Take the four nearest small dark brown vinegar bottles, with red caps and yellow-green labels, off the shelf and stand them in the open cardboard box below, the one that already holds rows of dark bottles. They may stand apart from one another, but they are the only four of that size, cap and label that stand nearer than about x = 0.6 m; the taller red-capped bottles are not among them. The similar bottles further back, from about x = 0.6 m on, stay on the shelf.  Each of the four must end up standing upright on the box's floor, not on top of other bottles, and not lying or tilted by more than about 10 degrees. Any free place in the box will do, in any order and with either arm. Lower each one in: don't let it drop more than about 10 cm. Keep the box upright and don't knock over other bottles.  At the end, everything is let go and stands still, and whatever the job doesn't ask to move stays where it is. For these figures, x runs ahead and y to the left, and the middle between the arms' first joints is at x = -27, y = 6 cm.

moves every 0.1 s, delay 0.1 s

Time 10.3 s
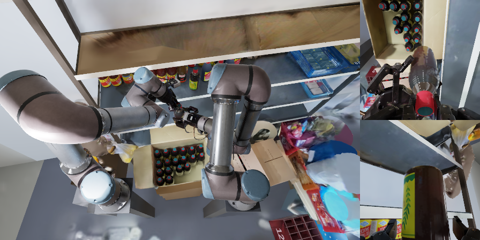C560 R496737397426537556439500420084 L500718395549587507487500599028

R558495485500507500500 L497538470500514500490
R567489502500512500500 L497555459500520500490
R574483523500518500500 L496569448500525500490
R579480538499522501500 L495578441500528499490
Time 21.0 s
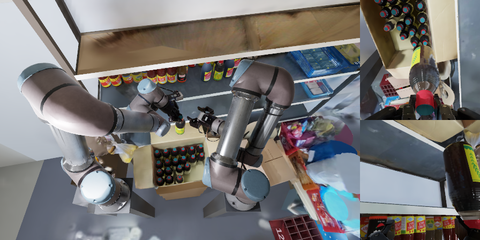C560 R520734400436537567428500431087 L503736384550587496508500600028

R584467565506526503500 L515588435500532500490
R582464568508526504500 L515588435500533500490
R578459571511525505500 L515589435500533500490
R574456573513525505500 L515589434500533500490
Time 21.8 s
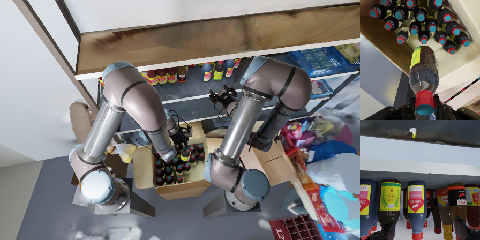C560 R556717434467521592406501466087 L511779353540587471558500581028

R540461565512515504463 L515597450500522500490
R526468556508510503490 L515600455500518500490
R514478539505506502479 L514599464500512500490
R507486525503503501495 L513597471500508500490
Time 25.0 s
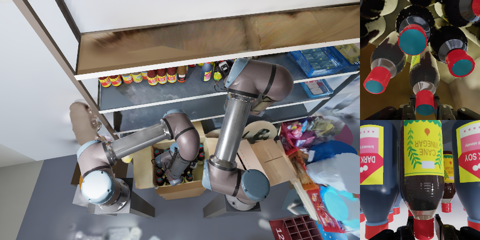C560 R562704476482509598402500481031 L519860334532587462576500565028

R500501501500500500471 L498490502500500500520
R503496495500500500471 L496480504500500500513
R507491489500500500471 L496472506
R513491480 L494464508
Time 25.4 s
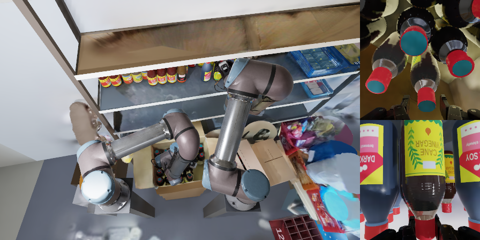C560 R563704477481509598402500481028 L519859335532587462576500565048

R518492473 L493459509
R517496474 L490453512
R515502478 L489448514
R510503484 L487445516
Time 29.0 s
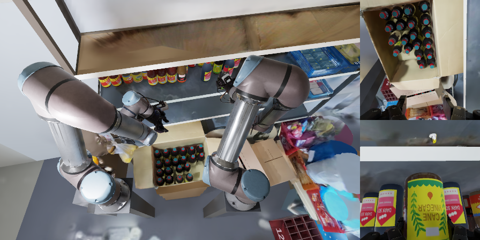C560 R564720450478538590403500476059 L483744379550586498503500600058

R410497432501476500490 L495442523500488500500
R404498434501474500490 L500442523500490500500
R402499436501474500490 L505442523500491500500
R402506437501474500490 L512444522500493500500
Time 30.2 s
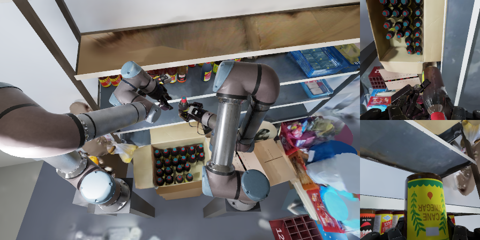C560 R502734404431538562433500425059 L490709394550586506488501599058

R476512483501494500490 L506490502
R487505491501497500490 L503494501
R494502495 L501497500
R497500498 L500498500
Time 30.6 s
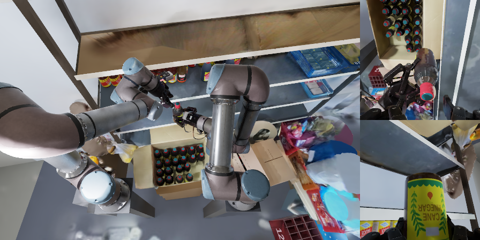C560 R495738399427538557438500421059 L492706395550586506488501599058

hold
hold
hold
hold
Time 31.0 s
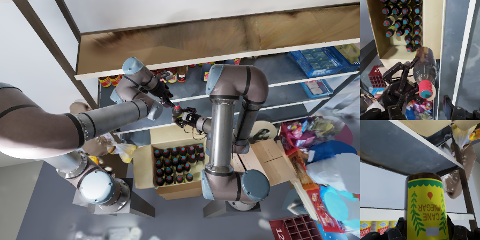C560 R494738399427537557439500421059 L492706395550586506488500599058

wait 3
L504510501
L507520503
L511529504
L514535504
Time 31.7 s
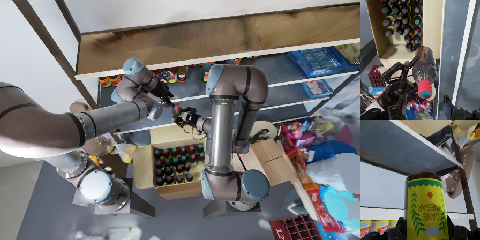C560 R494738399427537557439500421059 L493707396550586506488500599058

L515535503
L515533503
L512525502500500501460
L508517501500500501460
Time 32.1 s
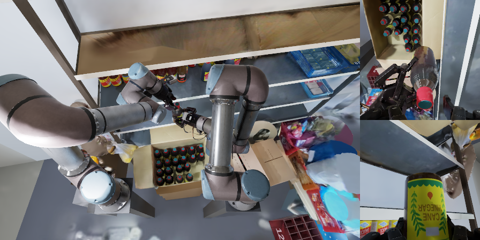C560 R494738399427537557439500421059 L496715397550586506488500599058

L504510500500500501460
L502506500
L501504500500500500460
L500503500500500500470
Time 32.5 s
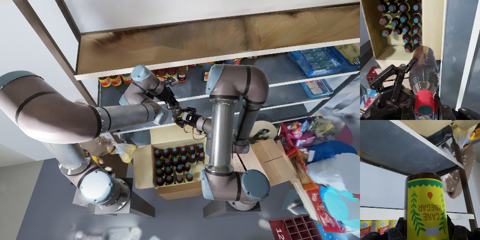C560 R494738399427537557439500421059 L498718397550587506488500599029

R500499499500499500529 L500502499500500500471
R500499499500499500529 L499502499500500500471
R510499491500499500529 L499501499500500500471
R519498483500499501529
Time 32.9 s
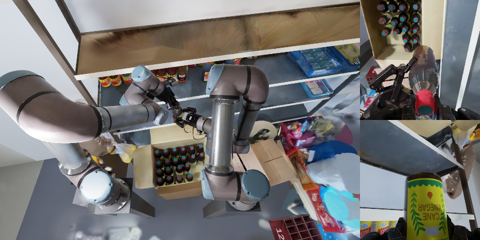C560 R494738399427538557439500421062 L498718397550587506487500599028

R536499477500501500522
R548499471499503500505 L500498500
R562494489499509500500 L505509493500503500490
R572488509499514500500 L509520485500507500490
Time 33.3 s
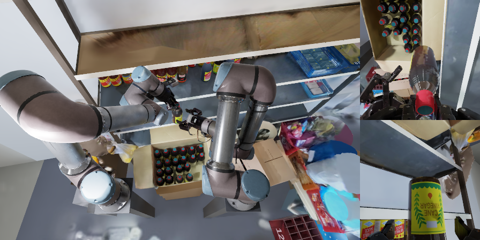C560 R502738394427537557439500421087 L498719397549587506487500599028

R580482530500520501500 L518539472500514500490
R585478544500523501500 L525557460500520500490
R586474554501526501500 L531570451500525500490
R586472560502528501500 L534579444500528500490
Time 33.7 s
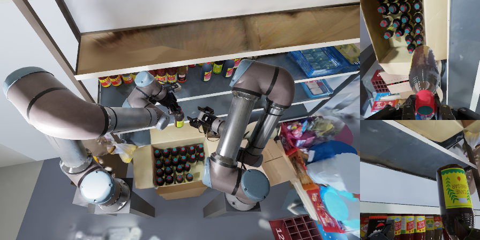C560 R520734400435537567428500430087 L502726391550587502497500600028

R584468566505529502500 L536584441499530500490
R581465569507529503500 L537587438499531500490
R577460573510529504500 L537589437499532500490
R573457575512529504500 L537589437500532500490
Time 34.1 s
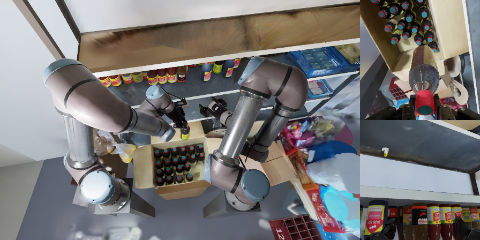C560 R539726416452534581414501449087 L511746378549587489521500598028

R570455577513529505500 L537590437500532500490
R566454579514529505500 L537589437500532500490
R558455584513526505460 L538589438500532500490
R551457588512524504460 L537590438500532500490
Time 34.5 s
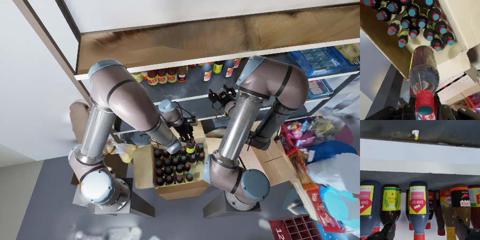C560 R556716434472524593404502471087 L520767363544587477546500589028

R537464591509518503460 L535592441500529500490
R524471592506513503490 L534595444500527500490
R513479580504508502471 L531599450500522500490
R505486568502505501487 L528602455500518500490
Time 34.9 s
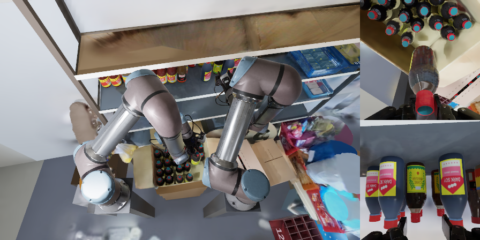C560 R565707456487515598401501487051 L529789349537587467567500574028

R501493546501502501494 L523602463500513500490
R500497529500501501494 L519601470500508500490
R500500516 L514587478500505500490
R500501508 L510573484
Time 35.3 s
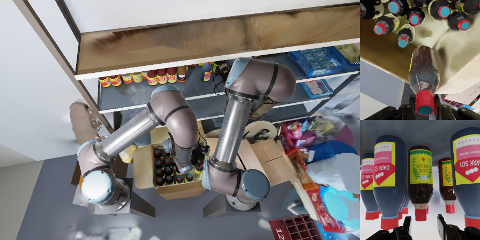C560 R565704469490514599401500490041 L536813340532587463575500566028

R500502504 L506550489
R500503502 L503531494
R500503501 L502517497
R500502501 L501509498
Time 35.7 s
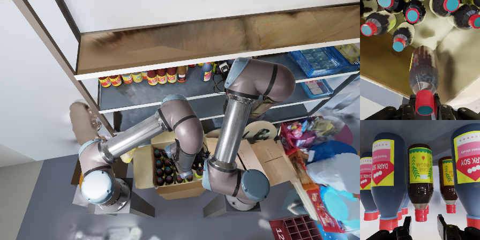C560 R565704470490514599401500490041 L538827337532587462577500564028

L501505499
L500503499
hold
hold
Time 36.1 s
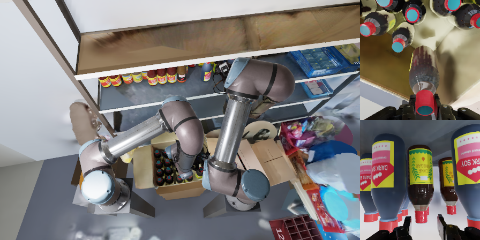C560 R565705470490514599401499490041 L538829337532587462577500564028

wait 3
R499499504500504499500 L500513501
R497499509500508499500 L500527501
R496498514500511500500 L500546501
R495499519500512500500 L500561501
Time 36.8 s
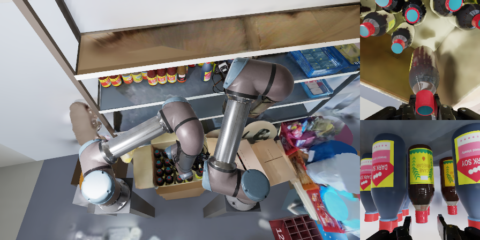C560 R565705471493514599400500493041 L538831337532587462577500564028

R496500520500509500500 L500569500
R497500521500507500500 L500572500
R499500521500504500500 L499562500
R500500521 L499552500
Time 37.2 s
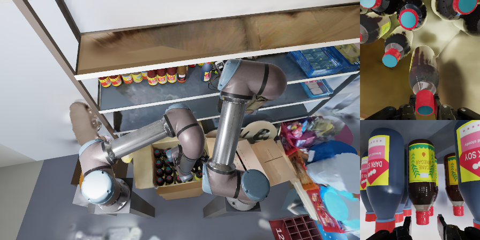C560 R564704476501514599400500501041 L538847337532587462577500564028

R501500521 L499541500
R501500521 L500533500
R501500516 L500523500
R500501511 L500515500
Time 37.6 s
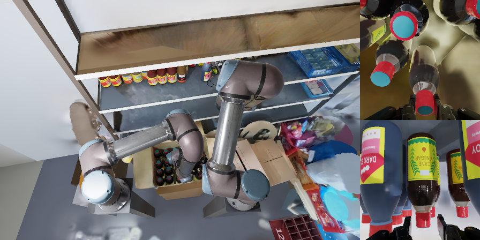C560 R564704481502514599400500502041 L538858337532587462577500564028

R500501506 L500508500
R500501503 L500504500
hold
hold
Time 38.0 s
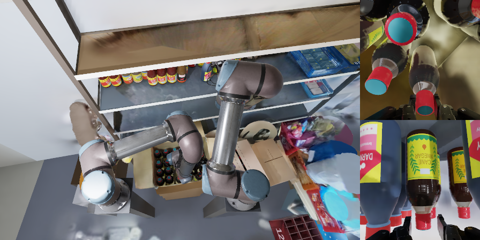C560 R564704483502514599400500502041 L538861337532587462577500564028

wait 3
R500500505
R500500510 L500499500
R501500514 L500499501500500500519
R501500517 L501499501500500499519
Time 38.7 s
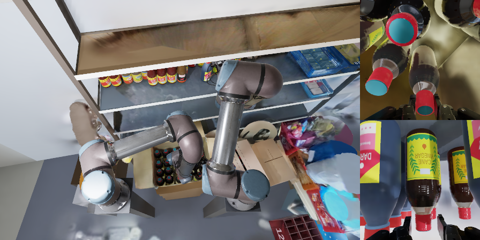C560 R564704484502514599400500502041 L538861337532587462577500564028

R501500519 L500496501500500500519
R501500519 L499492502500500500519
R501500515 L498485503500500500514
R500500510 L496481504
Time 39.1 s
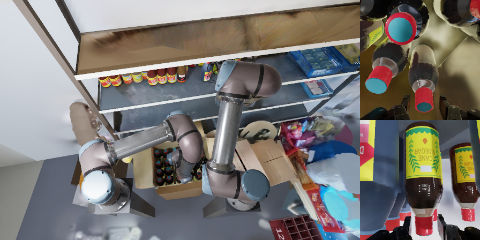C560 R564704488502514599400500502041 L538860337532587462577500564047

R500500506500500500460 L495475505
R500500503500500500460 L494472506
R500499502500500500460 L493468508
L491465509
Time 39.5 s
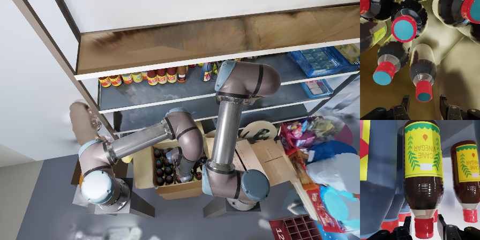C560 R564704490502514599400500502035 L537854338532587462577500564048

R500500501500500500471 L490461511
R500500501500500500471 L489458512
R497496494500499500471 L487457513500499500500
R495493487 L486456514
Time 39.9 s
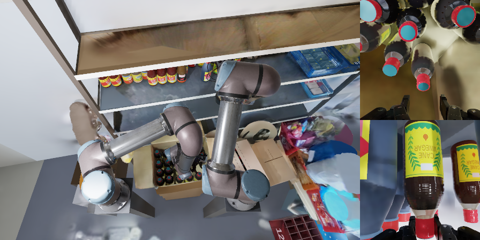C560 R564704490502514599400500502028 L535845341532587462577500564048

R493493478500498500490 L485456514500497500500
R493493470 L485456515500497500500
R494493466501497500490 L484456515499496500510
R496494463 L483456516499495500510
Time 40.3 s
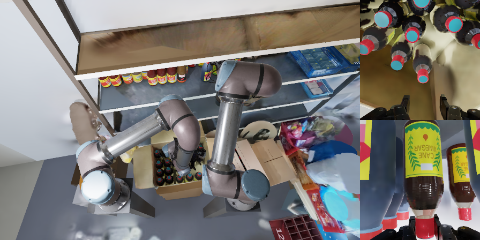C560 R562704486501515599400500501028 L532834344533587463575500566048

R499495459501497500490 L482457516499494500510
R502496456501496500490 L481457516500493500509
R506496451501494500490 L480458516500491500500
R509496446501493499490 L479458516500490500500
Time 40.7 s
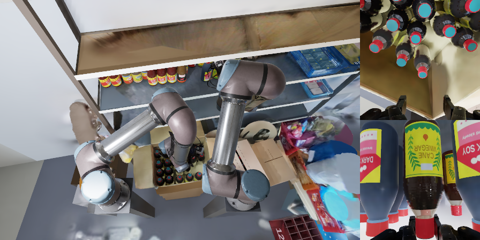C560 R562704477498515599400499498028 L528823348535587464572500569058

R509499451501494499490 L478459517500489500500
R508502458501495499490 L478459517500489500500
R506502471501497500490 L477459518500488500500
R504501481 L477459518500488500500
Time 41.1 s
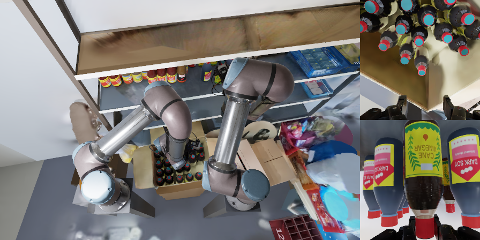C560 R564704465493514599400500493028 L523813352538586467566500575058

R502500489 L477459518500488500500
R501499494 L477460518500488501500
R501498497500500500540 L477460517500488501500
R501498498500500500540 L477460517500488501500
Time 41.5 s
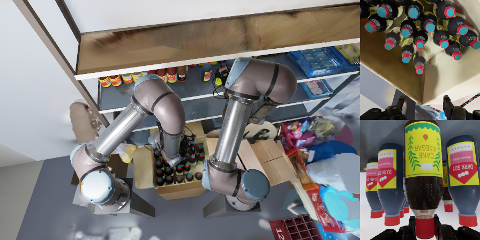C560 R565705462492514599400500492028 L517803356541586471558500581058

R500499499500500500540 L477460517500488500500
R500499499500500500540 L477460517500488500500
R500509501496500499540 L477460518500488500500
R500519502493500499534 L477460518500488500500
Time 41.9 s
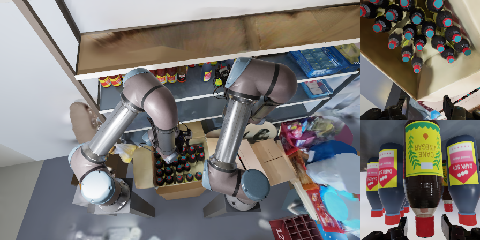C560 R565704462492514599400500492061 L512793360543586475550500587058

R500535504487500499519 L477460518500487500500
R499547505482500499519 L476460517500487501500
R499553505480500499510 L476460517500487501500
R499555505480500499500 L476459517500488501500
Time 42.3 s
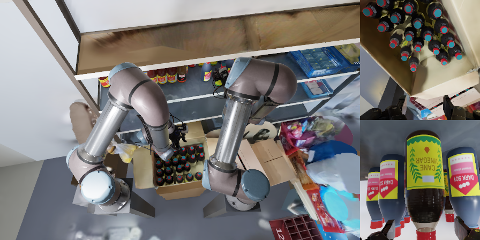C560 R566711463493523597400500492087 L507783364546586479541500591058

R499549504485500499500 L477459517500488500500
R499543503490500499500 L477459518500488500500
R499532502494499500500 L477460518500488500500
R499522501497499500500 L477460518500487500500
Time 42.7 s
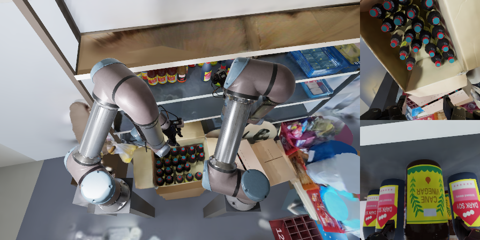C560 R565722463493535593400500492087 L501772368548586484531500595058

R499513501498499500460 L477460518500487500500
R499508501499500500460 L477460517500487501500
R500505501499500500460 L476460517500488501500
R500504501 L476460517500488501500
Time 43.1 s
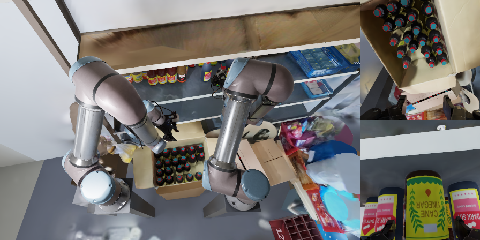C560 R565726463492537593400500492079 L496762372549586489521500598058

R500503502500500500460 L476460517500488500500
R499502501500500500460 L477460518500488500500
R499491498500500500460 L477460518500488500500
R499480494499500500460 L477460518500488500500
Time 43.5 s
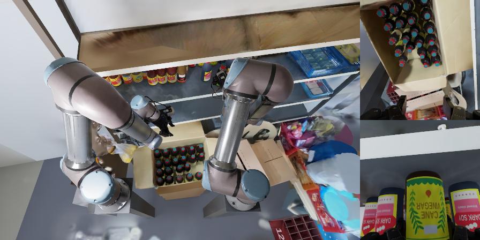C560 R565726464492537593400500492060 L490752376550586494511500599058

R500475478 L479459518500488500500
R500471463 L480458518500488500500
R486477445501495500490 L483457518500489501500
R471484431501490500490 L485456519500489501500
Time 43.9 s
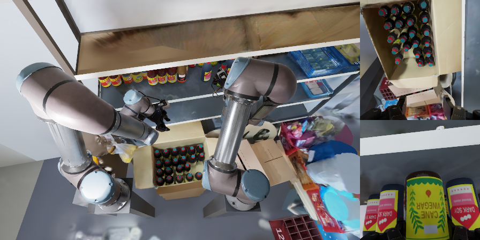C560 R565722460492538592400500492060 L485742380550586499502500600058

R449490428501483500490 L490455519500490500500
R433494429501478500490 L493455519500491500500
R421496433501474500490 L498455519500492500500
R414497436501472500490 L502454520500493500500
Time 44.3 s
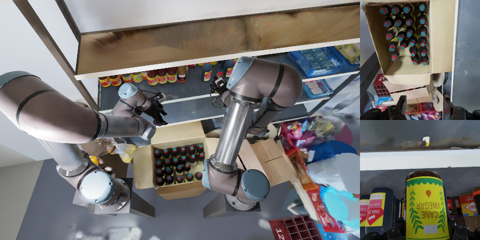C560 R556720443481538591402499480060 L482732384550586504493500600058

R409498437501470500490 L508455519500495500500
R408499438501470500490 L512455519500496500500
R408508439501470500490 L517458518
R410516440501471500490 L520460517
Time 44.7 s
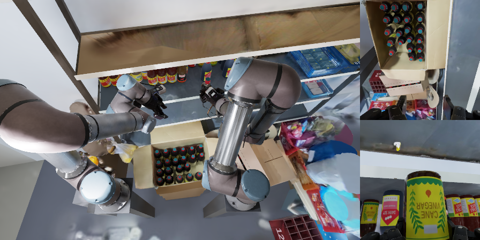C560 R535720427460538583410499457060 L483721389550586506488500599058

R412528441501471500490 L521464515
R414537442501472500490 L521467513
R419541445501474500490 L519472512
R424542448501475500490 L517475510
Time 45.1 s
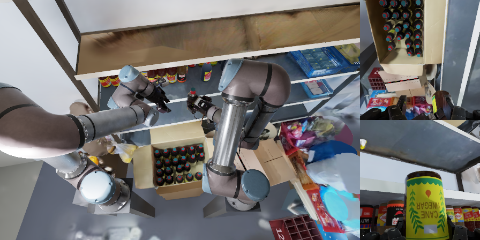C560 R514726413441538572422500437059 L488712392550586506488500599058

R437537456501479500490 L514480508
R448530464501483500490 L511484507
R465520476500488500490 L508489505
R478512485500493500490 L505494504
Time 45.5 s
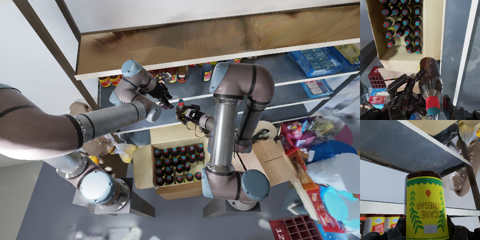C560 R498736402429538560435500424059 L491707394550586506487500599058

R488505492500496500490 L503497503
R494502496 L502499502
R497500498 L501500501
R498499499 L501500501
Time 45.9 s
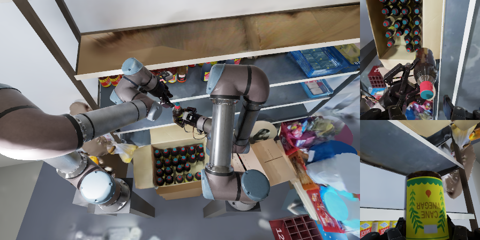C560 R494738399427538557439500421059 L492705395550586506487500599058

hold
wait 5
L504510501
L507520503
L511529504
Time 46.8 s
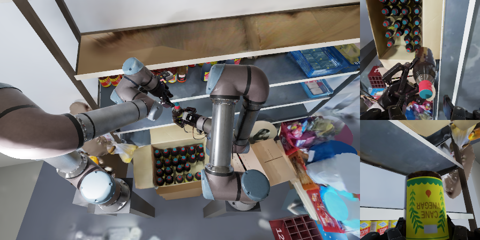C560 R494738399426537556439500421059 L492706395550586506487500599058

L513535504
L514535503
L515533502
L511524501500500500460
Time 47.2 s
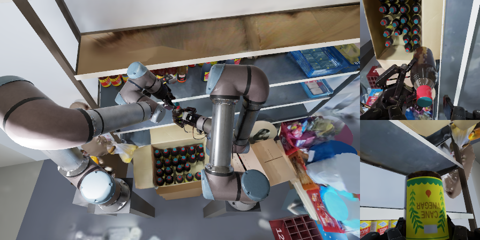C560 R494738399426537556439500421059 L495713397550586506487500599058

L508516500500500500460
L504509500500500500460
L502505500
L501503500500500500460
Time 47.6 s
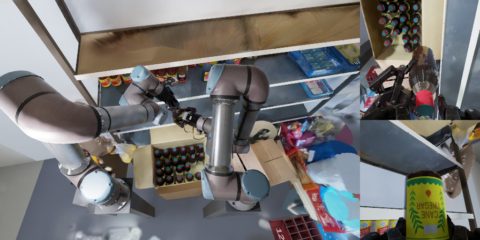C560 R494738399426537557439500421059 L498718397550586507487500599036

L500502500500500500471
R500500499500500500528 L500502499499500500472
R500500499500500500528 L499502499499500501472
R509500491500500500528 L499501499499500501472
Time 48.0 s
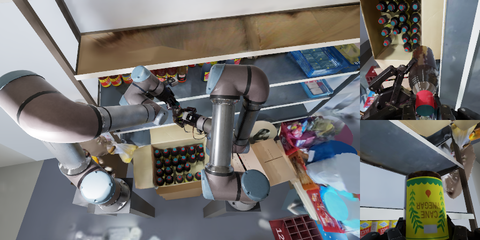C560 R494738399427538557439500421059 L498718397550586507487500599028

R519500483500500500528
R536500476500501500521
R548499471500502500505 L500497500
R562493489500508500500 L505508495501503499490
